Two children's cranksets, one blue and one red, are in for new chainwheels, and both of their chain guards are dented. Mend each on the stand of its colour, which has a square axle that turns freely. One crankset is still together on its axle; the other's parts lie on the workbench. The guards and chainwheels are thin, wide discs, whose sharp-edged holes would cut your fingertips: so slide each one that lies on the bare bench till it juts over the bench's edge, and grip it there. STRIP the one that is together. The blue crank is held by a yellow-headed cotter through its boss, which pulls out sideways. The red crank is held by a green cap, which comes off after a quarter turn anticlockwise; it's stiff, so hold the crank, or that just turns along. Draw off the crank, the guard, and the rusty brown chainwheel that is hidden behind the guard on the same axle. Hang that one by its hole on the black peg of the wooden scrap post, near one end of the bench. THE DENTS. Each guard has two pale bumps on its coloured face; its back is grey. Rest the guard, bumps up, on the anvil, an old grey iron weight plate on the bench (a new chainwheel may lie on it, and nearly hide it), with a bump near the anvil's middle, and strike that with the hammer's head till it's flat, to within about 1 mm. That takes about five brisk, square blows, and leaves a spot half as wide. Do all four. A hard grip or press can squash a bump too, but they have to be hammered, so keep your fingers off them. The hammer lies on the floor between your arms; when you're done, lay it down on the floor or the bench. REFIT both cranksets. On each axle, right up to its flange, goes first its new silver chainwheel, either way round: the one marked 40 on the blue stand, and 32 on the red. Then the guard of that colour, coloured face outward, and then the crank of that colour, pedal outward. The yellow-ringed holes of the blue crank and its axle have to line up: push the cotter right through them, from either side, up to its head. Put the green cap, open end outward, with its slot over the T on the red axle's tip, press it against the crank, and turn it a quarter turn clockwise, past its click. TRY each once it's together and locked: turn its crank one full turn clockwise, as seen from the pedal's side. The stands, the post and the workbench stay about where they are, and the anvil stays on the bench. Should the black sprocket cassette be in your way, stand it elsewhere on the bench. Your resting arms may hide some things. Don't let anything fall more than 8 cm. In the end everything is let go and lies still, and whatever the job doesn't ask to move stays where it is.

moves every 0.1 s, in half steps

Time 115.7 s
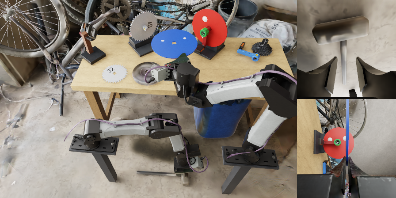C552 R524657425488501599498400501004 L524822362519597484489485402041

L493510507
L491510506
L491510506
L491510506
L491510506
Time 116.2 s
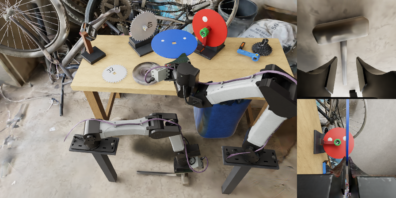C552 R524657425488501599498400501004 L524822362519597484489486402041

L491508506
L489508505
L489508505
L490508503
L492508501
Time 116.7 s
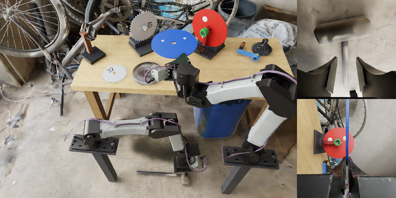C552 R524657425488501599498400501004 L524822362520597484489486402041

L491508499
L491508499
L493506500
L491506499
L494506498
L496504499
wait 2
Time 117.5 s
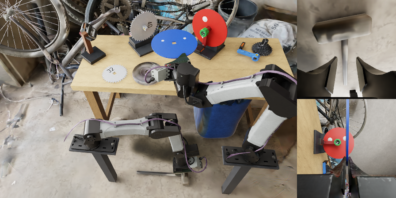C552 R524657425488501599498400501004 L522823362519597484489486402041

hold
L503498500
L503498500
L503498500
R508500506500490500497 L499470504498494496500
R516500509500482500497 L493442510495488489500
R524500515501464498497 L492390519491478481500
R531498519501454498497 L525340527489470468500
R523500519501446498497 L569302534487464449500
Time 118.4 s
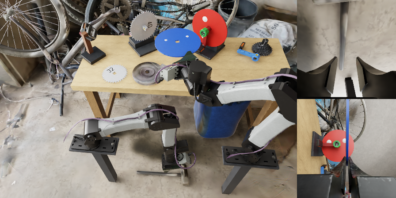C552 R531656427476501597497400500004 L506812365516597484499484401041

R507502515501440498497 L586290534486462441500
R491506509501442498497 L570292530483460441500
R484508501500448497497 L546302525480460445500
R476506495500460500497 L531306522480460449500
R477502491500472500497 L528302522480460449500
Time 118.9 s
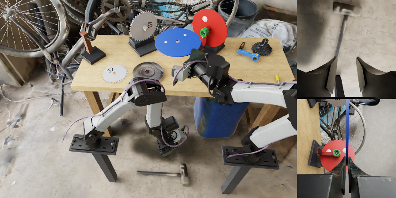C552 R534657430453502588496400500004 L507777371544589486519476405041

R480500491500482503497 L531296522480460445500
R490498493502490504497 L528294522480460445500
R498494496502494504497 L521296522479458443500
R500494497504496505497 L513298524479458443500
R501492498504498505497 L505300531474458443500
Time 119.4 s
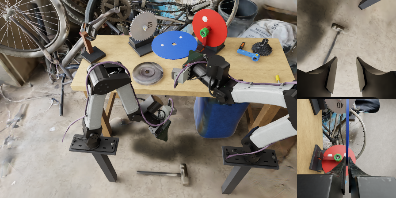C552 R532659429448504585495400501004 L506741378571571497535461415041

R503490500504498505497 L503302537470458442500
R503486500504500505497 L495312545464458443500
R503484500504500505497 L483324544458460448500
R500488500 L473338549451462448500
R500492500 L469342551449464447500
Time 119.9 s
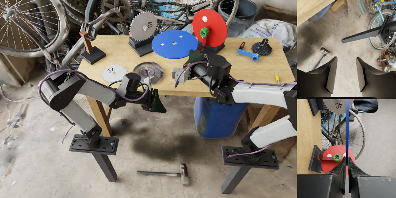C552 R532657429447502585497400500004 L504705395590541516541436436041

L464346555446466445500
L464344558447468443500
L466336562449468440500
L470320567455468436500
L475304573460466432500
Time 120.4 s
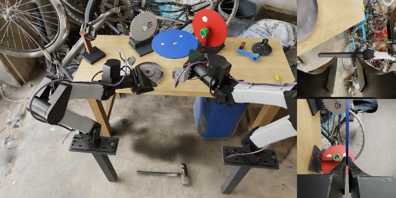C552 R532657429447501585497400500004 L494683412591522536533409474041

L475294578466464430500
L484314567472468436500
L493336559476470441500
L506370543486478454500
L512396535494484464500
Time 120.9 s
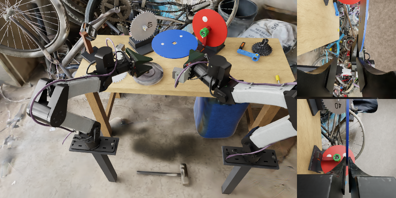C552 R532657429447501585497400500004 L491663426585507552509400499041

L522420528501490474500
L528432522507496480500
L523434509513498482500
L514432505514498483500
L507432497516500484500
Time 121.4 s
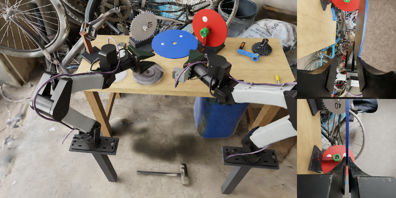C552 R532657429447501585497400500004 L494662430583507555505400504041

L505434496516500484500
L506434495518502486500
L506434495518502486500
L506442495516502487500
L502456494511500491500
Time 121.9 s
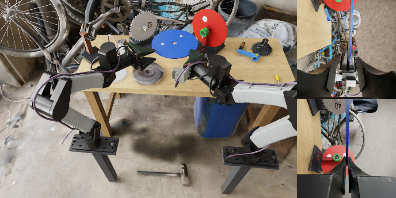C552 R532657429447501585497400500004 L495656430583500555501400499041

L499474494506500495500
L498486496
L498492496
hold
hold
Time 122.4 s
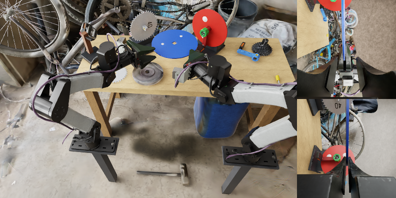C552 R532657429447501585497400500004 L495653429583497555498400497041

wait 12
L507504510
L513506519500496500500
L522508525497496500500
L526514528
L528510522497498500500
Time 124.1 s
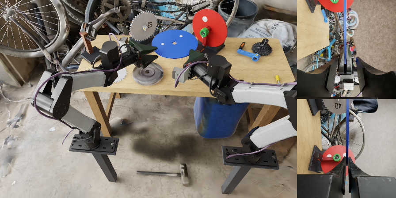C552 R532657429447501585497400500004 L498655431583499556499400499041

L527506517499500502500
L518498513
L511500513
L506506512
L505510511
